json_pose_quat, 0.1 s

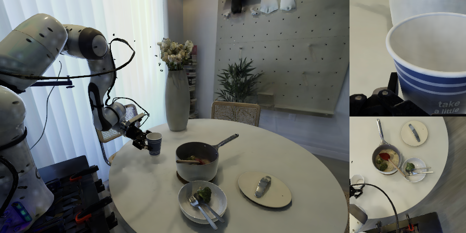R 525 134 90, 50 -78 -37, -84 -54 0, 77. Camera 158 -586 559, 53 77 -35, 82 -58 -2
{"arm": {"position": [0.525, 0.134, 0.090], "rotation": [0.269, 0.726, -0.398, 0.493], "gripper": 0.077}}

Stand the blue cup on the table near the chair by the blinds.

{"arm": {"position": [0.560, 0.177, 0.083], "rotation": [0.222, 0.763, -0.325, 0.513]}}
